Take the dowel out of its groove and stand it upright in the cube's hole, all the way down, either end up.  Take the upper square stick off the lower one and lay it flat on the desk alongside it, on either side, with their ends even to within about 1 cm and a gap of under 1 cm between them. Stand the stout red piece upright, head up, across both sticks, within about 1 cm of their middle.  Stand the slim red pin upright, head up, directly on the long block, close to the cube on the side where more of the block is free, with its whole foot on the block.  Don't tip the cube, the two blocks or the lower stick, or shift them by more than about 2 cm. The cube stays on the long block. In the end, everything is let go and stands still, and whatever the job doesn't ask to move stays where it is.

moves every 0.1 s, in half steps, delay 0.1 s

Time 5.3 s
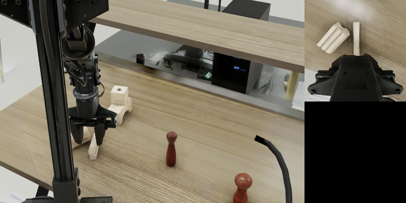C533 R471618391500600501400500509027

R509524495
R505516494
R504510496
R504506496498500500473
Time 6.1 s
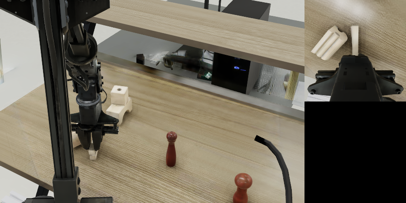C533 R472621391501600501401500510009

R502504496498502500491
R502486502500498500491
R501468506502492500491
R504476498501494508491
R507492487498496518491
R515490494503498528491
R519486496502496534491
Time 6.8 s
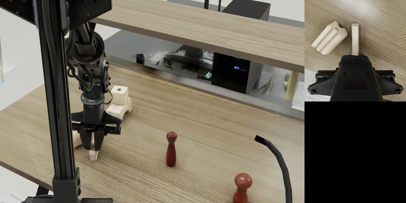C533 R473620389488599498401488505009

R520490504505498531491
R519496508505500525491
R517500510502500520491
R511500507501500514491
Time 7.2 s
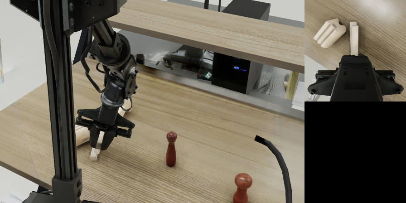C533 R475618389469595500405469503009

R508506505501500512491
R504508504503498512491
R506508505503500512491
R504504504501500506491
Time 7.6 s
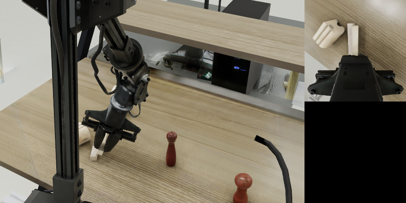C533 R476620390461592501408461503009

R504500502
R500496504
R500496504
R500496504
R500496504
R500496504
R502498502
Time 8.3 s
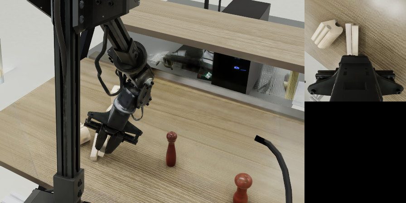C533 R477620390460592501409460504009

R500498502
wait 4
R501508492
R503518486504500496491
R501518488
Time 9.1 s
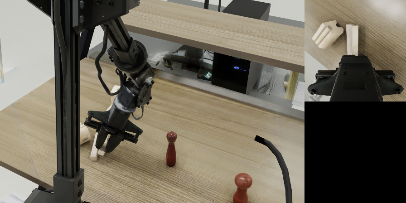C533 R477621390461592503408461501009

R499518490
R500514496
R501514494
R501510494
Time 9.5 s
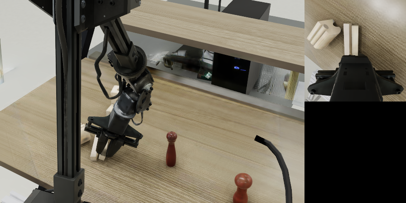C533 R477623390461592504408461501009

R500508496
R500506496498502500514
R500506496498502500507
R500506496
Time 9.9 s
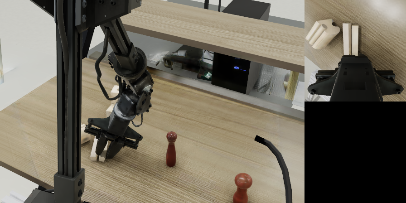C533 R477623389461592503408461501018

R500504496
R500504496
hold
hold
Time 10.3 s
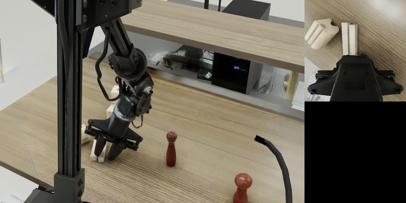C533 R477623389461592503408461502016

R508482501
R514462501498498498500
R498456504496502496506
R479456508497508494506
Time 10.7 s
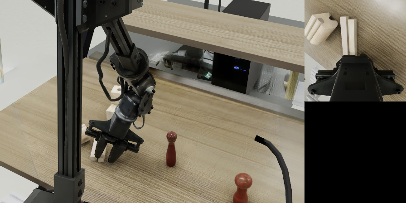C533 R478621387461592499408461507018

R467456507491516493500
R457454507487520493500
R453462509487520491500
R451470509487520489500
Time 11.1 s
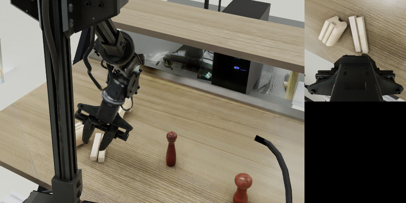C533 R471615388466594495409468527021

R447486504483522490500
R445494502481522492500
R445494502481522492500
R445490504483522490500
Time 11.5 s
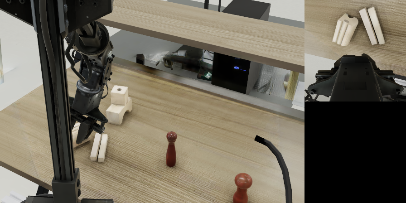C533 R462612389470595490415479549021

R445488504483522490500
R445490502483522490500
R447494502483522490500
R447498502483520490500
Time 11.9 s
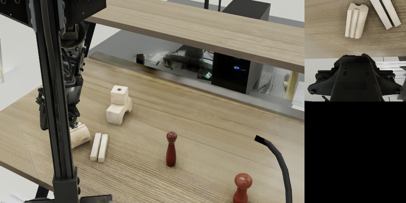C533 R452611389474595483427492568021

R466500500488510495500
R477504504492506495500
R483510508491512493500
R495510513494506495500
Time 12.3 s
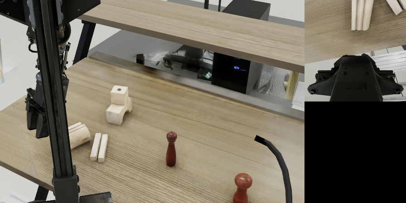C533 R448612390475594478434500575021

R507506513
R513502511
R511502511
R513502511500500500500
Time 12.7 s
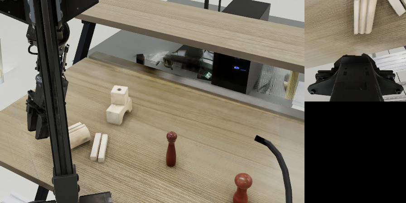C533 R448614392476594477434502576021

R511500509
R509500511500500502500
R509500513
R507498511
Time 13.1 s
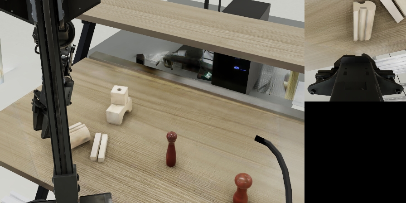C533 R450614393476594477435501576021

R503496506
R500496504
R502496502
hold
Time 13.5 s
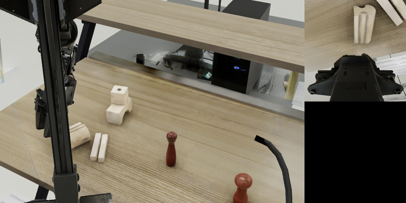C533 R451614394475594477435501576021

R500496502
hold
hold
hold
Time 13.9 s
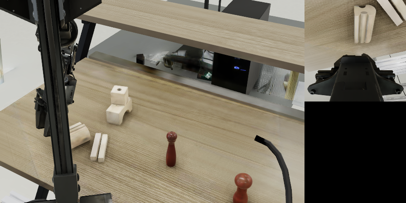C533 R451614394475594477435501576021

R496510502502504504500
R494522503503506506500
R498522502502506504500
R502518500
R510510499498498498500
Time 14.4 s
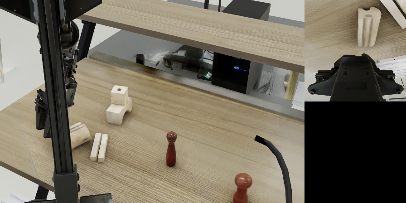C533 R450616395473594479436498577021

R516502500496494496500
R517500506
R519502508
R515502512
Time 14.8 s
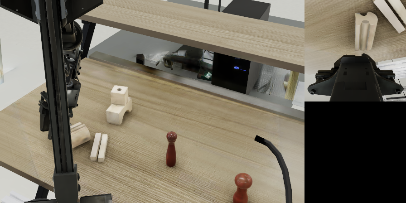C533 R453617396474594477434500575021

R515502510
R513502509
R512502505
R509502507
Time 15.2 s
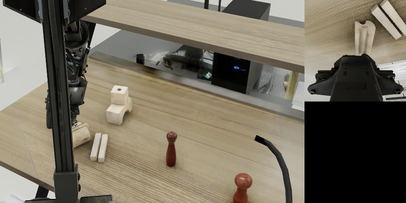C533 R455617398474594478435500576021

R511502507
R508502505
R504502500
hold
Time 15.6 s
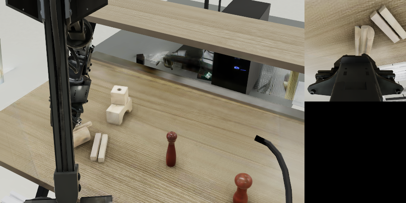C533 R456617399474594478435500576021

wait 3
R492484499500500498500
R484464500504502498500
R505472509502500498500
R531488513
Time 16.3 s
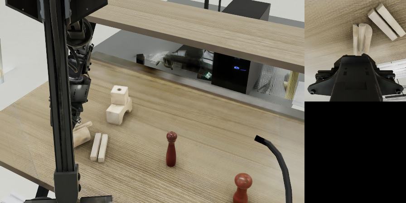C533 R456615398475594475434502575021

R554498524
R569500529
R562498527
R546514525
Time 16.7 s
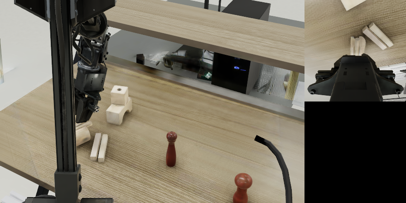C533 R467613403475594478434500575021

R537522526
R512534515500498500500
R490540503502496498500
R484528496
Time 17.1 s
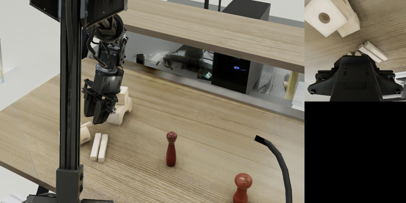C533 R471618407475595479435500576021

R489516493
R490508495500498500478
R494506497500498500478
R494504497500498500491
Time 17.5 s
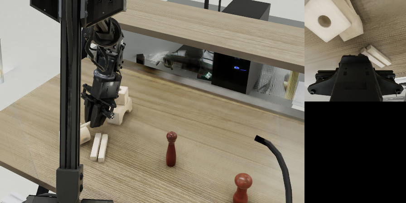C533 R470619407476595479434500575008

R494502497500498500493
R494504497500500500493
R494504497500498500493
R502480500500504500493
R512456503500512500493
R502440502503506492493
R492432503508498485493
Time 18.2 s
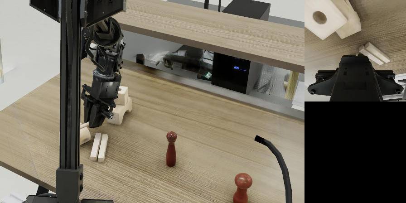C533 R470617405477594476436504576008

R495414508515494475493
R497402510515492469493
R504408519518494466493
R507418527518494466493
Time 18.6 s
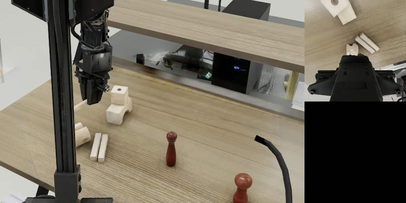C533 R471602407499598482433512573008

R509438533514494465493
R512452536510494465493
R512452537512494467493
R512448537514494467493
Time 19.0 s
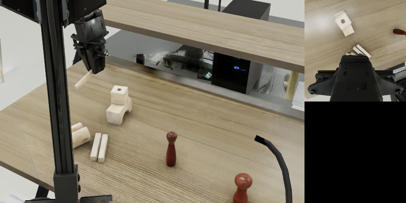C533 R474589414525597492433523571008

R512448536514494465493
R512448537514496465493
R512446536512492467493
R512446536510488467493
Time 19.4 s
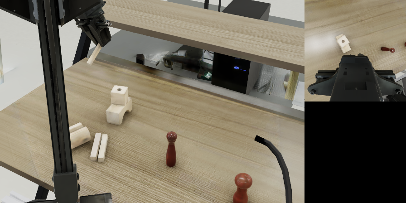C533 R478579421548587502437533570008

R512448536510492465493
R510448535512494465493
R508466537517494470493
R506480537521494472493
